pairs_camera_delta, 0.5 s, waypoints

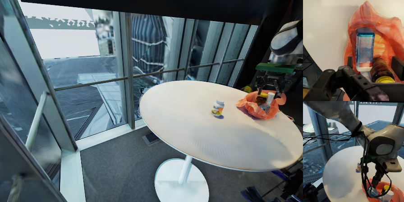R 639 -30 677, 3 91 42, -52 -35 78, 66. Camera 427, 2 -86 -50

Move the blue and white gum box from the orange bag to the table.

position x=+3 y=+75 z=+28 rotation rx=-0.8 ry=+0.5 rz=-0.4 grip=+1
